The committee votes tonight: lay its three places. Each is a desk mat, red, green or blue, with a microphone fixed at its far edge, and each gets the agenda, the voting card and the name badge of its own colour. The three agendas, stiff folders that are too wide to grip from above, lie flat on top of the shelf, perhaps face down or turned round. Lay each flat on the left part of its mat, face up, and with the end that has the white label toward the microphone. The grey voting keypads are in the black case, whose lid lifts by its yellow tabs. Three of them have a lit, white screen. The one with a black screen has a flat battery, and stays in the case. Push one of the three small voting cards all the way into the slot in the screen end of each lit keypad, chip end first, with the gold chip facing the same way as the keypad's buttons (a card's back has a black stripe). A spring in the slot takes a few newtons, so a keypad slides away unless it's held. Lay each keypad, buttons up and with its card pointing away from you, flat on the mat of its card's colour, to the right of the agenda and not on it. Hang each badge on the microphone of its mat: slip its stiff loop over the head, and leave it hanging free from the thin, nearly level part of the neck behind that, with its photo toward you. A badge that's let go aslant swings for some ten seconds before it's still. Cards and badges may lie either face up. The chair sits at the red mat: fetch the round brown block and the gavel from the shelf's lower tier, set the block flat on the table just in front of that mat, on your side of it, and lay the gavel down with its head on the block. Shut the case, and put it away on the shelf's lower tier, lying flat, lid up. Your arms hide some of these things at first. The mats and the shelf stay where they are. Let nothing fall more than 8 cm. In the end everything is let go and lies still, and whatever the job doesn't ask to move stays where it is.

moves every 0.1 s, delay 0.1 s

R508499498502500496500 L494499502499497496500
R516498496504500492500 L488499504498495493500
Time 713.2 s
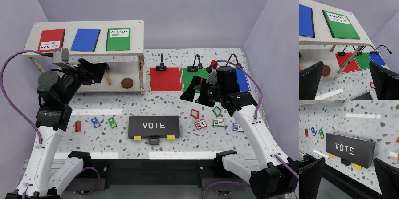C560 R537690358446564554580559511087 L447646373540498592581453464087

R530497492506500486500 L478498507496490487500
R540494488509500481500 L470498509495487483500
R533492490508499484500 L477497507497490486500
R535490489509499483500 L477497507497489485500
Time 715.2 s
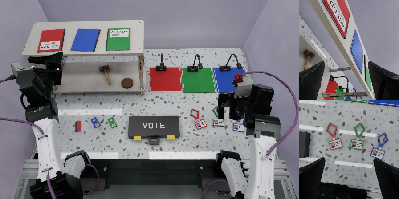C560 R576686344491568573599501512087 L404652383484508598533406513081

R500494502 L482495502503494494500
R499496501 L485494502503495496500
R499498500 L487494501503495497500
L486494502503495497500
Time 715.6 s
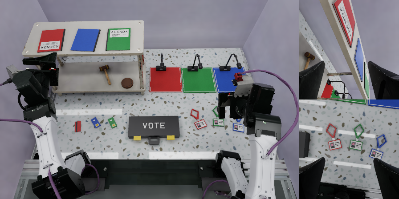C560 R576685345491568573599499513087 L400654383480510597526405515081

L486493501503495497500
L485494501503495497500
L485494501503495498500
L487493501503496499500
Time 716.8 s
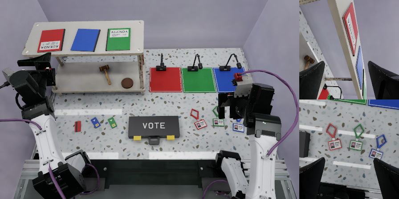C560 R576685345491567573599499513087 L395654384475511596520403516081

L499494500
L501496500
L501497500
L501498500
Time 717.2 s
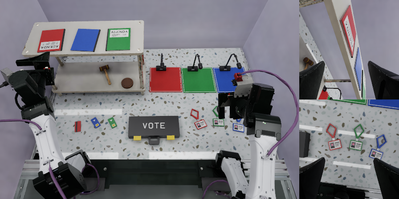C560 R576685345491567573599499513087 L395653384474509596520403515081

L501498500
L501498500
L501498500
hold
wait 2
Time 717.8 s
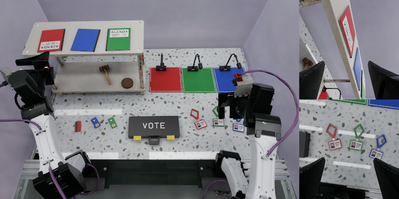C560 R576685345491567573599499513087 L395653384474509596521403514081

hold
L499501508500500498500
L497502516501500495500
L495504528502499492500
L494504535503499489500
L495502539505498487500
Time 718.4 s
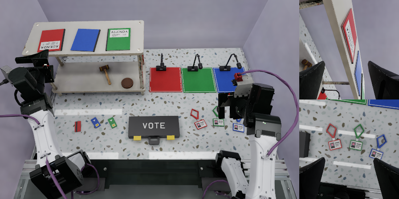C560 R576685345491567573599499513087 L392656390474512596515402516081

L496497540506498487500
L496494539507498487500
L496494538507498488500
L497496531507498491500
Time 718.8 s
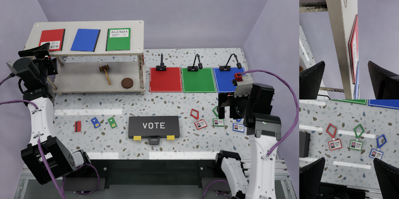C560 R576685345491567573599499513087 L390658403474513596503401514081

L499498526506498493500
L501501517505499496500
L502501512504499498500
L503505506503499499500
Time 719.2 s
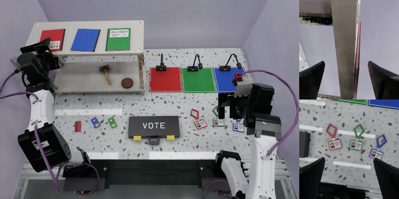C560 R576685345491567573599499513087 L389659409474511596498401511081

L504508502
L505511501
L505518499
L505522498
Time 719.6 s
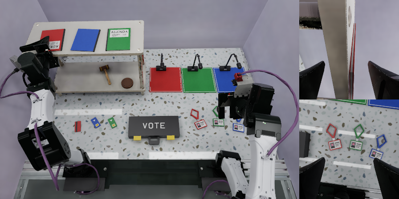C560 R576685345491567573599499513087 L389658410473508596499400508081

L505524498498500497500
L505520498
L505518497
L505519497
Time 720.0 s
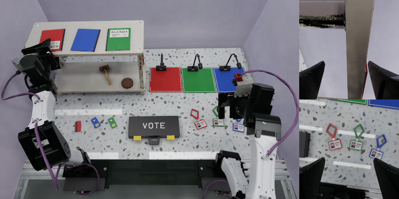C560 R576685345491567573599499513087 L389661409473508596499400508081

L505518497
L505515497
L505511498
L505511498
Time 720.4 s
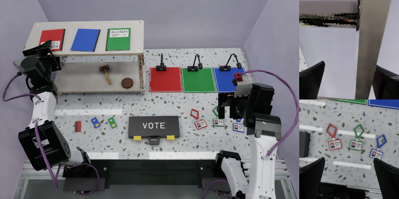C560 R576685345491567573599499513087 L389663409473508596498400508081

L505511498
L505512498
L504510498
L504505499
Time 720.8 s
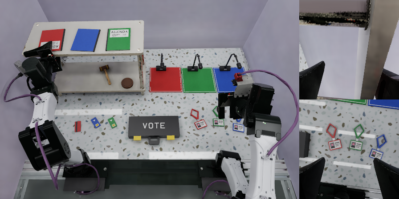C560 R576685345491567573599499513087 L389664409473509596497400508081

L503505498
L503505498
L502505499
L502504500
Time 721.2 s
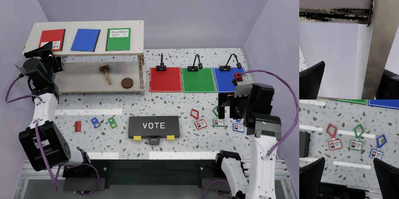C560 R576685345491567573599499513087 L390664409472508596497400508081

L501504500
L501504500
L500504500
L500504500
L500504500
L500504500
L500504500
L500504500
L500504500
L500504500
L500504500
L500504500
L500503500
L500504497
L500504493
L500504487
L500504482
L501504480
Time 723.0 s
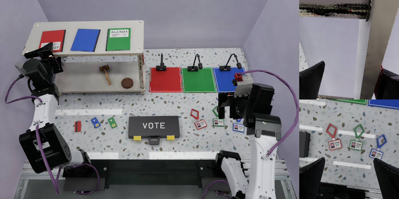C560 R576685345491567573599499513087 L391664406473509596497400509082

L499504479
L496504479
L495504479
L495504479
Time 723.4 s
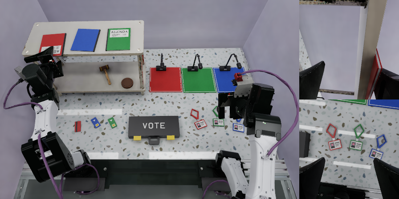C560 R576685345491567573599499513087 L392664400474510596498400509082

L495504480
L495504482
L495504484
L494504490
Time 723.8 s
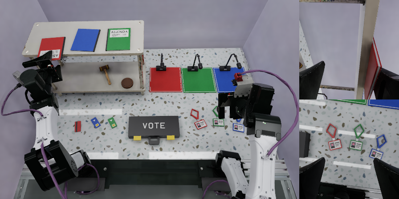C560 R576685345491567573599499513087 L393664394474510596498400509082

L494504494
L494504497
L494503498
L494498498
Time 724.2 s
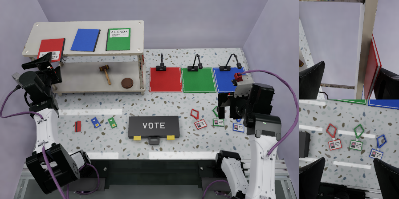C560 R576685345491567573599499513087 L393664393475510596498400509082

L494492498
L494483498
L494473499
L494468500
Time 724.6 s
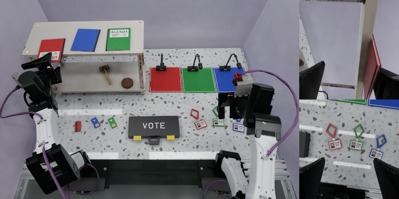C560 R576685345491567573599499513087 L393664393475513596496401512082

L494463500504498501500
L494464500506498503500
L493467501508498503500
L493470501508498503500
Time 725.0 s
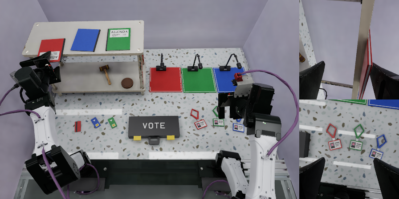C560 R576685345491567573599499513087 L393663392476518595494402517081

L493469502509498504500
L494467502510498504500
L494465502511498504500
L494467502510499504500
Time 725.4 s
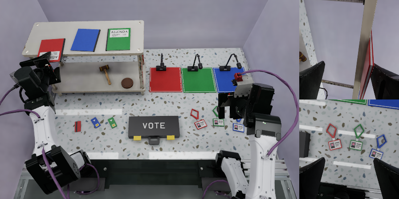C560 R576685345491567573599499513087 L392662392475518595494402517081

L495474502509499503500
L497482502507499502500
L500491502505500501500
L501496502
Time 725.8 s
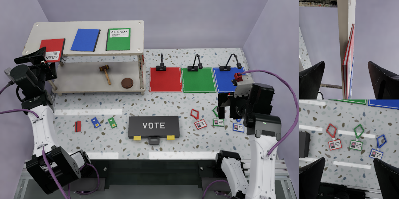C560 R576685345491567573599499513087 L391655393474510596497401510081

hold
L501503501
L501505500
L501505500
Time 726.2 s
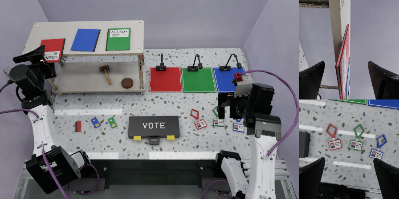C560 R576685345491567573599499513087 L391654393473508596497400508081

L501505500
L501505500
L500505500
L500505500
L500505500
L500505500
L500505500
L500505500
L500504500
L500503499
hold
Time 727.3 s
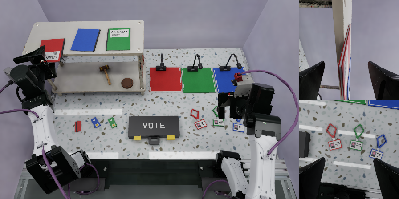C560 R576685345491567573599499513087 L391654393473509596497400508081

hold
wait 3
L502500499500497500500
L504500498500494501500
L505499496501490501500
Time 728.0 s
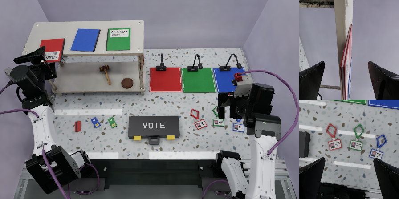C560 R576685345491567573599499513087 L391656393472510596497400509081

L508497494502487502500
L506494492503483502500
L503494492504481502500
L499494492504479501500
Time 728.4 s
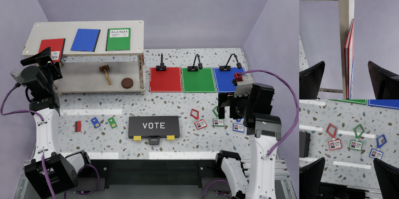C560 R576685345491567573599499513087 L396656392464508593498400508081

L497495492504478501500
L496492491505478502500
L496490490506478502500
L493489490506482501500
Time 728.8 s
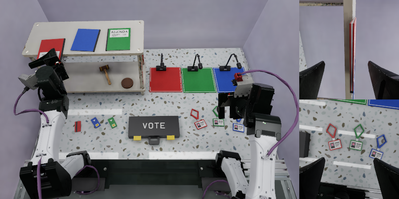C560 R576685345491567573599499513087 L399658391450508586499400508081

L493488490507483501490
L495488490507483501490
L498490492506486501492
L499490492506486501494
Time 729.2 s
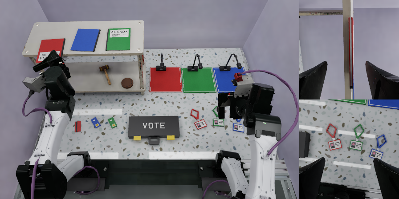C560 R576685345491567573599499513087 L400656390439504579500400505072

L496492492505486501494
L497495494504489501500
L497497497502492500500
L496498498501495500500
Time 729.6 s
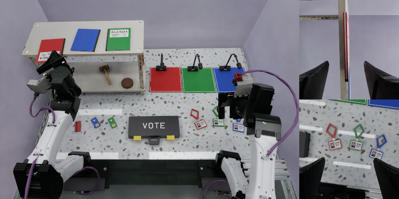C560 R576685345491567573599499513087 L400655388432501573500400501066

L497498499501497500500
L499497500
L500497500
L500498501
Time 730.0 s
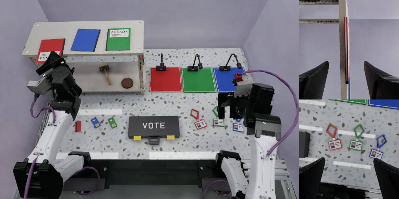C560 R576685345491567573599499513087 L399655387430501572500400501066

L501498501
L501498501
L501498500
L500498500
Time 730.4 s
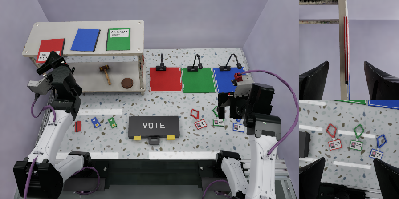C560 R576685345491567573599499513087 L399655388430501571500400501066

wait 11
R495500503499499505500 L500499500500500500460
R490500506497499509500 L500499500500500500460
R482501510495499516491 L500490500500500500460
R476500513492499522491 L500481500500500500471
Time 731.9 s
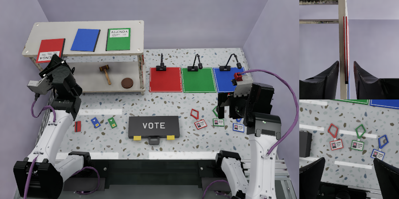C560 R574685346487568572599504514085 L399655388430501571500400501024

R472498515492499525488 L500471494500500500476
R469496515492499527494 L501469488499500500491
R468494514492499528491 L509475484499504500500
R467492514492499528495 L517478480500508500500
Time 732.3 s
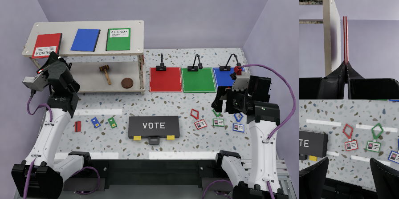C560 R567687350471571564595527512072 L399645386430499572500400499005

R467490515492499528491 L532483486502515500500
R468489515492499528494 L543487494503520499496
R474489511495498522500 L537493501502518499496
R474488510495498521495 L541496504502520499496
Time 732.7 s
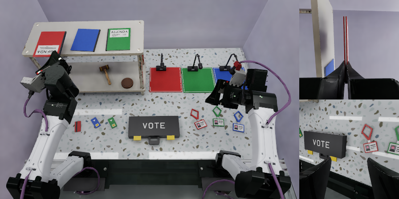C560 R560688355456569557587549508064 L408640382441497581499400496005

R473488510494498522495 L543495503504522499496
R477488508495498519500 L538494501504519498496
R476489509494497520494 L542494499505521498496
R475488510493497521494 L545496498506522497496
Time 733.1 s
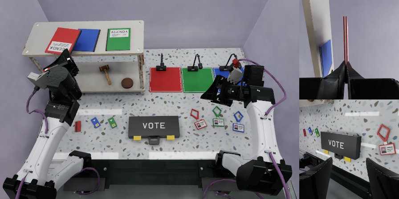C560 R555687357445565553578563504058 L418639383455496589498400494005

R478488508494497518500 L539498498505520497496
R477488509493497520495 L543500497506522497496
R477486508492497521495 L545500496506523496496
R480486507494497518500 L540500496506520497496
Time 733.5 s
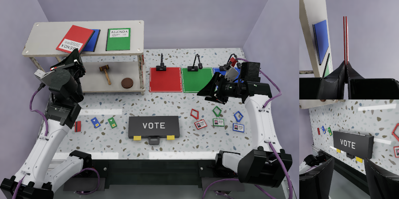C560 R549686360435559548567574500050 L429639383472494596496400492005

R479486507492496520500 L544499493506522496496
R478484507492496521500 L546498491506523496496
R480485506493496519500 L539498491506520496496
R480484506492496520500 L543500489506522496496
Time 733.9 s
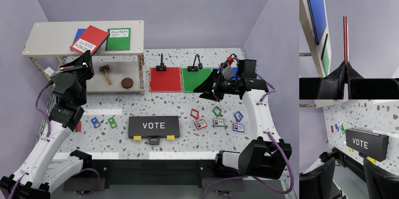C560 R544685363426552542555583494050 L442640381491492599492401491005

R480483506491496521500 L544501488506523495496
R483484505492496518500 L539501488505520495496
R483483505491495520500 L542501486505522495496
R483481505490494521500 L543502485505523495496
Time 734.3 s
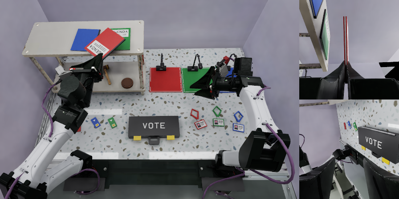C560 R540683365418544537542590488050 L452641379508490599489401491005

R486482503492495519500 L537503487505520495496
R487482502492494518500 L540507485504522495496
R489481501493495516500 L543510484504523495496
R491484500494495514500 L537508485504521496496
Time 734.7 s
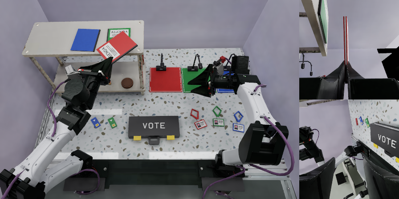C560 R537681367412534532530594482050 L463644376525488596485402491005

R493487499496496511500 L540511484503522496496
R496490498498496508500 L540512482503523495496
R497492496498497506500 L535510483503521495496
R497494496498497505500 L536515481502523495496
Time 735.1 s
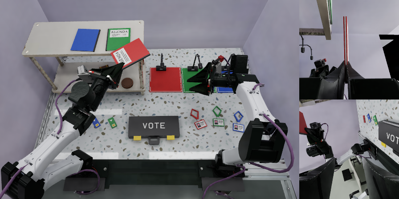C560 R536679368410530531525595480050 L474650373543488589482402495005

R497495496498497504500 L536517481502524494496
R498496496498497503500 L531513481503521494496
R499498497499498502500 L533518480501523495496
R499498498 L531519479501523494496
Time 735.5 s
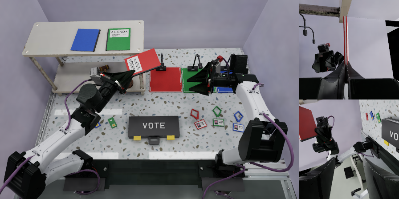C560 R535678367408527528522595480050 L482657370558490581481402501005

R500499498 L527515481502521494496
L527523481500522494496
L525525482500523494496
L521520482501522494496
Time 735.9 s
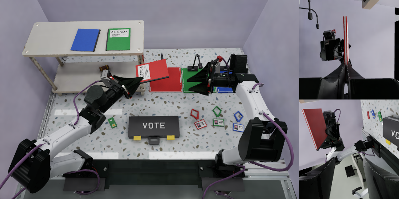C560 R535678367408527528521595479050 L490667368571491570479403509005

L518525485500522494496
L515525487501522494496
L511523490501520493496
L506527494501519494496
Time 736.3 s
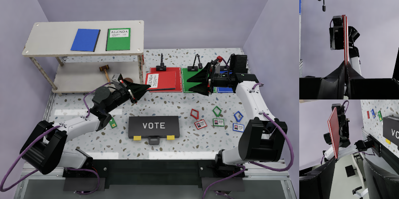C560 R535678367408527528521595479050 L497679367583494555481404519005

L503524494501519494496
R495501502 L500511492504514494496
R490503504 L499499490505510494496
R482506506 L498484489507506494496
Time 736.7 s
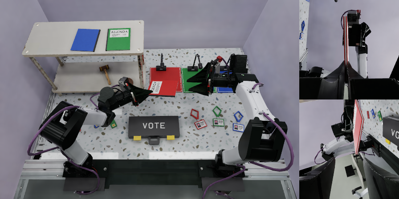C560 R534677367407527527521596480050 L499690367590495544482405526005

R478509509 L497482491507504495496
R483511509499503499500 L497488494504502496496
R486511510499504499500 L497490496503502497496
R489510511499505499500 L497492497502501498496
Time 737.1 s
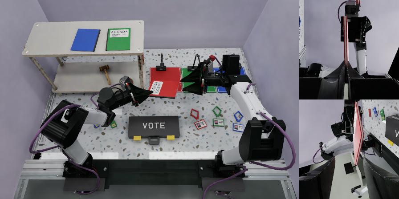C560 R528678367406526524521596481050 L499687366591490541479405522005

R488511510499504499500 L497495498
R489512509498504499500 L498498499
R493512508498504499500 L498498499
R494513509498505498500
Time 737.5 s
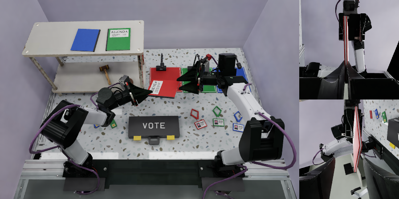C560 R524677368406525525521596482050 L498685365591488540479405521005

R494515509497504498500
R492515508497504498500 L500502500
R492516508497504499500 L500504500
R495515508497504499500 L500504500
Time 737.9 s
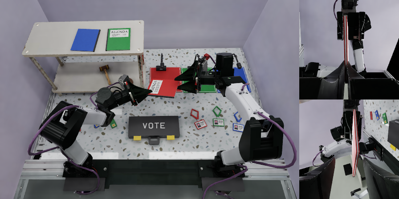C560 R522678369407525525521596482050 L498684365591488540478405520005

R498514507498504499500 L500504500
R500513507498504499500 L501503501
R500513506498504498500 L501502501
R500514506497504498500 L501502501
